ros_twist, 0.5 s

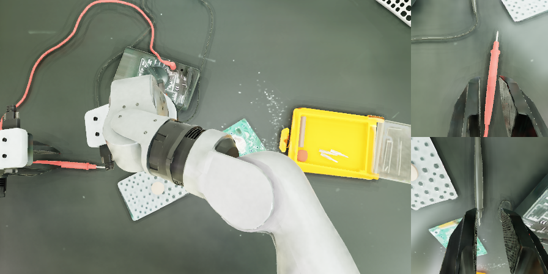R 276 60 44, 3 -7 -100, 99 16 2, 20. L 234 222 35, 5 -70 -72, -100 -7 0, 16. Camera 148 -11 714, 17 2 -98, 0 -100 -2

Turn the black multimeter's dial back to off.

right_twist: {linear: {x: -0.014, y: -0.117, z: 0.038}, angular: {x: 0.32, y: -0.05, z: -0.32}}
right_gripper: {position: 0.020}
left_twist: {linear: {x: 0.068, y: -0.076, z: 0.040}, angular: {x: 0.16, y: 0.04, z: 0.07}}
left_gripper: {position: 0.044}
